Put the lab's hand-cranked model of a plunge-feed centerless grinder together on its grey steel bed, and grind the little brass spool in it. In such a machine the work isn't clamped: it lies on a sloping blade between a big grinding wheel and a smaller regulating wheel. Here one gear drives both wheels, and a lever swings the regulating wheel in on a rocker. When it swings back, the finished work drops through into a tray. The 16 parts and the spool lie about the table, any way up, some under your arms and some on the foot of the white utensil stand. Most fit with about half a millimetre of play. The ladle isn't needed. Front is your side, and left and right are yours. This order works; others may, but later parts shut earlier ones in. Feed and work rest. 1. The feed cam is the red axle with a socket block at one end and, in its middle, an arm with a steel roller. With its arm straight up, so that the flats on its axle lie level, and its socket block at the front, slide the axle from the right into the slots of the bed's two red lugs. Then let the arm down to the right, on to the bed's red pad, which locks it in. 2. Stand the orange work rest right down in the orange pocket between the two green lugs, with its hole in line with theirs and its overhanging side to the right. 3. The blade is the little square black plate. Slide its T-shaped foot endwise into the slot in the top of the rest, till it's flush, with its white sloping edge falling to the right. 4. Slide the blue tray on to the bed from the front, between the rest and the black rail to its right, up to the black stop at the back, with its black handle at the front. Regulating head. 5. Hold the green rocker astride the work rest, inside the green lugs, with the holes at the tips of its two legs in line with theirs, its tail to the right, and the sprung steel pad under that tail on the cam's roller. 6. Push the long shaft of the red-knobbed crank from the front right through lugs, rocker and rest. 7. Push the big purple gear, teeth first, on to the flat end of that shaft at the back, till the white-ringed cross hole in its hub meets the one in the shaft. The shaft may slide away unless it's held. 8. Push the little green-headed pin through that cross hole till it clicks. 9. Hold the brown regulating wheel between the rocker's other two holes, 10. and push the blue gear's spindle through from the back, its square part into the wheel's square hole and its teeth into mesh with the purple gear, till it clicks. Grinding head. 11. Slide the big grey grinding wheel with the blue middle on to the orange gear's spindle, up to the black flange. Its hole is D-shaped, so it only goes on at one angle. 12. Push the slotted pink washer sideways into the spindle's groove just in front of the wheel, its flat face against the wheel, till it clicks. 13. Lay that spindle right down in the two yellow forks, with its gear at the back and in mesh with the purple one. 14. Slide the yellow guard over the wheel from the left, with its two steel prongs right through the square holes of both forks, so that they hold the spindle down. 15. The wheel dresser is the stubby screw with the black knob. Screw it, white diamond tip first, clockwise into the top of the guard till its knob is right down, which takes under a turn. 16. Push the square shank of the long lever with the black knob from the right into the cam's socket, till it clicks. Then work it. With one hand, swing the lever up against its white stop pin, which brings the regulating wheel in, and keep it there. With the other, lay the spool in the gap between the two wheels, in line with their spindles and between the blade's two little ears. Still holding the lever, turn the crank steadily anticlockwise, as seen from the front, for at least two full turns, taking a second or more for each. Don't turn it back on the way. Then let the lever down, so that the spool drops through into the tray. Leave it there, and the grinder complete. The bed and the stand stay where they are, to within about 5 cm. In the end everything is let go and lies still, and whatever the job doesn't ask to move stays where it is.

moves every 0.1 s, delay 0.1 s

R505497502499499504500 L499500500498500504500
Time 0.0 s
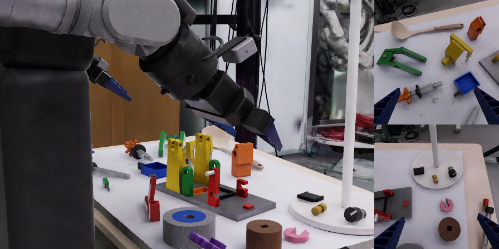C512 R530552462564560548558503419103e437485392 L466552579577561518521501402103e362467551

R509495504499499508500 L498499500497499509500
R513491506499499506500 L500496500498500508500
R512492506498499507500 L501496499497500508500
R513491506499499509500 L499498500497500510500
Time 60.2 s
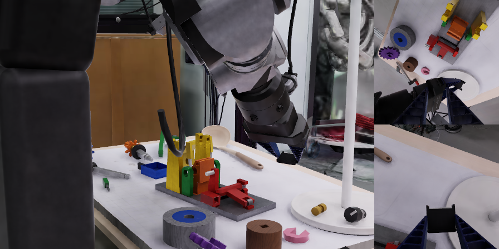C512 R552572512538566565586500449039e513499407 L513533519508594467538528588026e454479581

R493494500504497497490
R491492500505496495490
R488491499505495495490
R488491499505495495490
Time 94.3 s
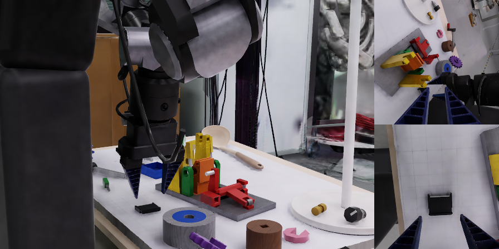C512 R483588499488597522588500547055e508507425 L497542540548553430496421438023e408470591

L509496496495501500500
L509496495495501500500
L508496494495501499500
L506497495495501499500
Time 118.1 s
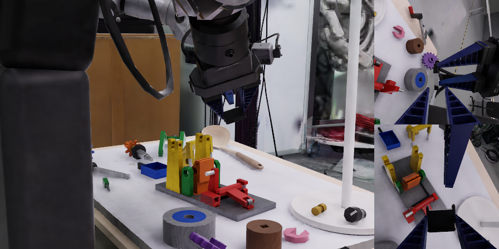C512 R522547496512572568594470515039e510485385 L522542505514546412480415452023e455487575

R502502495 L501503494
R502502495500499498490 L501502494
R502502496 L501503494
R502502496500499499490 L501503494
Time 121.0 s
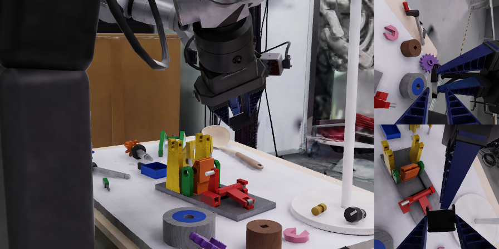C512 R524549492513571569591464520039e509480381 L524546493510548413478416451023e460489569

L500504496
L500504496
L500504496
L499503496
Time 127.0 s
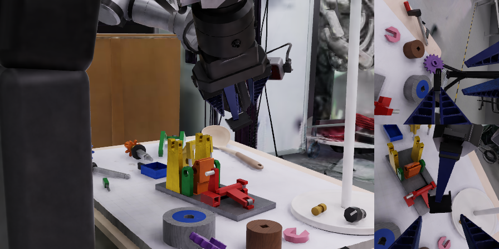C512 R523542485512572569593468517055e510470376 L524550491510551415472419448008e461490567

R503501487499511511500 L500503508509507487493
R504502491499507507500 L499501505506505492493
R504503490499507507500 L499500504506505492493
R504504488499511510500 L500503508508507488493
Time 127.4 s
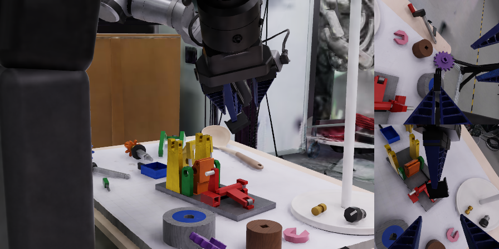C512 R524542481511574566598480506055e510465374 L524551494512558419457430443008e460488570

R505503491499508506500 L500501505505506491493
R504504491499508507500 L500501504506506492493
R505505487499511510500 L500503507509508489493
R505504490499508506500 L500500504506506492493
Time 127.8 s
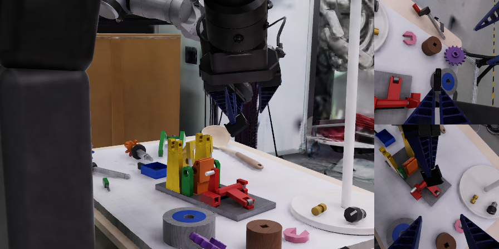C512 R526543477511576564599492492055e510463373 L524553497513565425443443441008e459486572

R504504491499508507500 L499501505506506493493
R504504488499512510500 L500503508509508490493
R506503490498508506500 L500501505506506493493
R504504491499508506500 L499501504506507493493
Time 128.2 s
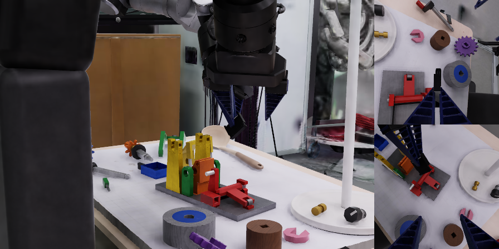C512 R528544473510579561597504478055e510459373 L524554499514571431431458442008e459484574

R506504489499512509500 L500503508509509490493
R504504490499508507500 L500501505506507493493
R505504490499508506500 L500501504506507494493
R505505488498512509500 L500503507509510491493
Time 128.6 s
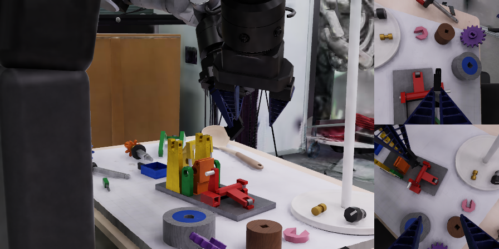C512 R529545469510580559593513466055e511458372 L523555502515576437422470445008e459482576

R505504491498509506500 L499501505506507493493
R505503491499508506500 L499501505506507494493
R505504488499512509500 L500503508509510492493
R505504490498509506500 L500501505507508494493
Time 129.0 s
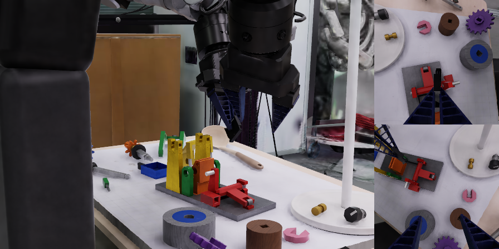C512 R531547466509582556585523453055e511456372 L523557505517581444413485453008e460480577

R504503492499507504500 L499502505507508495493
R504503492499508506500 L499504508510511493493
R503503493499506504500 L499504509512513492493
R503501497 L498503509512514492493
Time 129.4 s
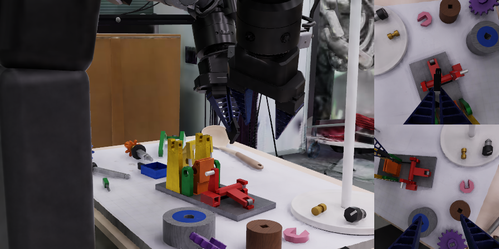C512 R532548463508584553577529443055e511454372 L523558508517586453407499464008e461478577

L499503509511514493493e503498499
L499504510511514493493e503499499
L499503508511514494493
L498504507511515494493
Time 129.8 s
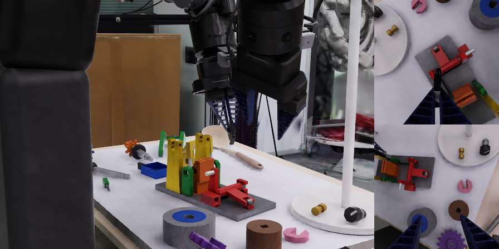C512 R533548462509584553577529442055e511454372 L523560513518592465402513485008e463476577

L500503507511515494493
L498504508512514496493
L499504508512515496493
L499504507512515496493
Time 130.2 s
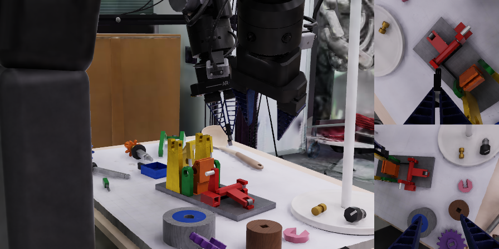C512 R533548462509584553576529442055e511454372 L523562517519595477403521508008e466474576

L498504508512515497493
L499504507511515497493
L499504509512515498493
L498504508512515499493
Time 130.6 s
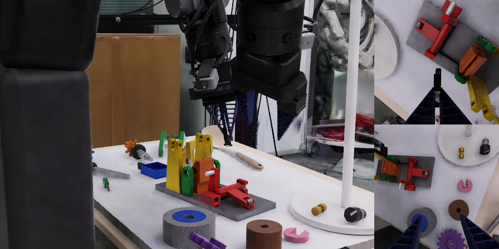C512 R533548462509584553576529442055e511454372 L522564521519598490408522533008e469472573

L500504508512516499493
L500505509512515499493e515486490
L500503505507508500493e513485493
L501502505507508500493
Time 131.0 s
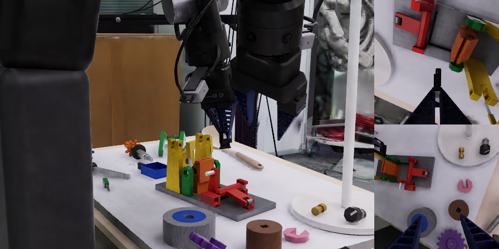C512 R533548462509584553576529442055e511454372 L521566524519598502417515555008e474469570

L500503507508511500493
L499503505507510500493
L500503505507508501493e513487488
L500503504508509501493e515485485
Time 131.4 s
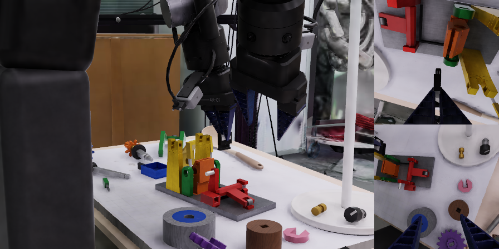C512 R533548462509584553576529442055e511454372 L521568526519598508425509565008e477467568

L502502506508509500493
L501502504505506500493
L501503502503503500493
L500504500
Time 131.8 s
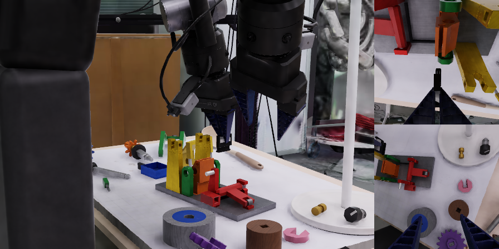C512 R533548462509584553576529442055e511454372 L521569528519597515432502573008e481464563

L499504499e504497495
L499505500501501501493e504496495
L500504500
L500504499
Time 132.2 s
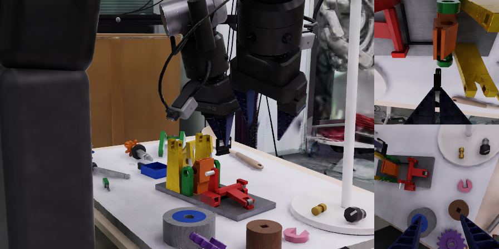C512 R533548462509584553576529442055e511454372 L521571528519597516432501574008e482464562

L499504498
L499505498500501500493
L499505499
L499505499501501500493
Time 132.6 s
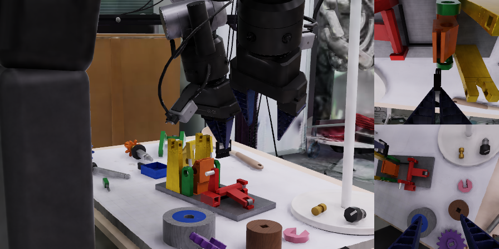C512 R533548462509584553576529442055e511454372 L520573528519597516433501574008e482465561

L499504499
L499503499
hold
hold
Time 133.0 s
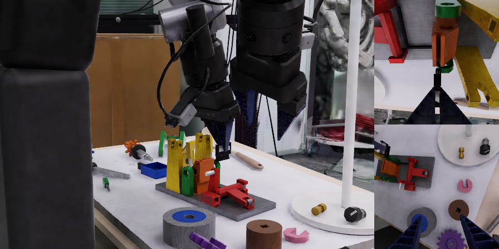C512 R533548462509584553576529442055e511454372 L520574528519597516434500575008e482465561

hold
L499500499
L498500499
L498500498501501500493
L497499497
L496499496
L497499496500500499493
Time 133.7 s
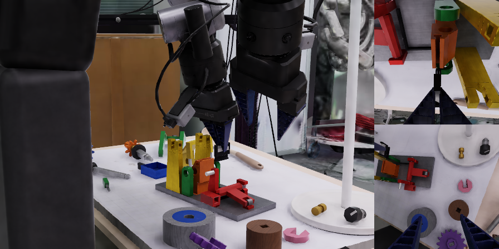C512 R533548462509584553576529442055e511454372 L519574527519597517434500575008e482466560

L498499496
L497500497
L497501497
L497501498
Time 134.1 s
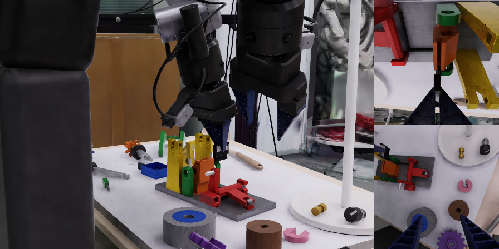C512 R533548462509584553576529442055e511454372 L519573526520596517434500575008e482466560

L497500497
L497500498
L497500497
L497500497
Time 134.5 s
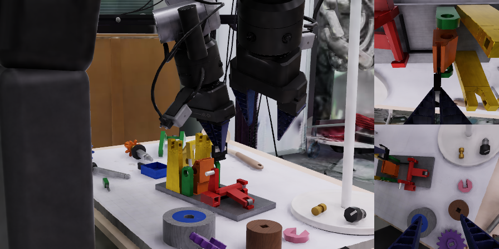C512 R533548462509584553576529442055e511454372 L518573526520596517434500575008e482466560

L497500497
L497500498
L498501498
L499501499
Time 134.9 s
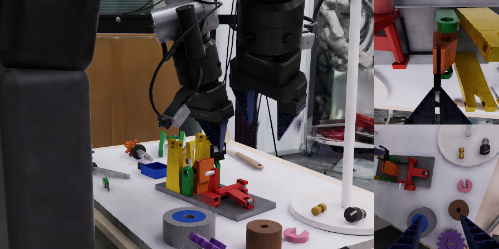C512 R533548462509584553576529442055e511454372 L517573525520597517434500575008e482466560

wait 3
L499500499
L498500499
L497500498
L496500496
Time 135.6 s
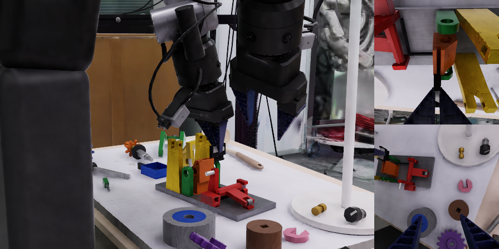C512 R533548462509584553576529442055e511454372 L517573525520596517434500575008e482466559

L497500497
L496501497500501501493
L496500497
L495500496
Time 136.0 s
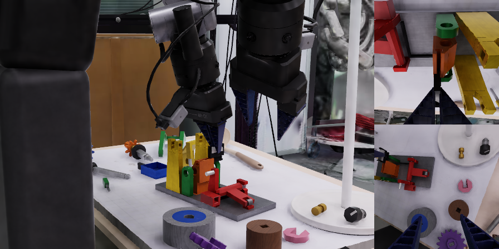C512 R533548462509584553576529442055e511454372 L516573524520596517434500575008e482466559

L495500495
L497500497e497505502
L498500499e497504503
hold
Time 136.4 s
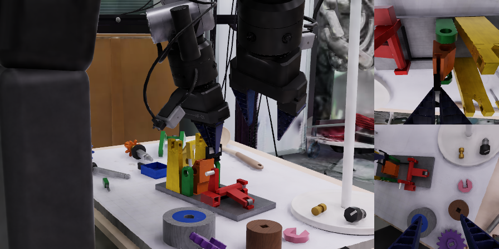C512 R533548462509584553576529442055e511454372 L515573523519597517435500576008e482467559

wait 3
L499500499
hold
L498501498
L496501497
L495500496
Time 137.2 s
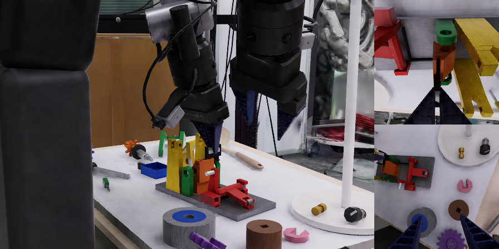C512 R533548462509584553576529442055e511454372 L515573523519597517434500575008e482468559

L495501495
L496501496
L496501497
L495501496
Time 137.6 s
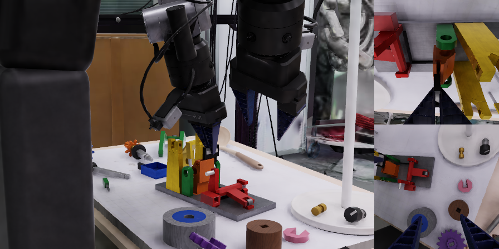C512 R533548462509584553576529442055e511454372 L513573521519597517434500575008e482468559

L495501496
L495501495
L495501496
L495501496e497507501
